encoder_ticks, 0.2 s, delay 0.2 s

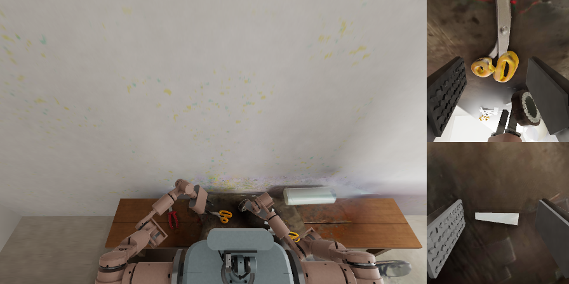R joints -69 95 61 -73 -13 84 64, 464 -210 29, 29 -21 -94, -56 -83 1, 60. L joints -121 -90 136 -66 -48 74 -119, 467 109 90, -8 -49 -87, 99 -15 0, 51. Camera -114 49 1408, 66 2 -75, 0 -100 -3
1261,3128,2738,1223,1900,3008,2775,60,670,1027,3597,1295,1503,2885,696,51

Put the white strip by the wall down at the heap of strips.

1262,3125,2736,1232,1904,2998,2773,60,670,1027,3597,1295,1503,2885,696,51
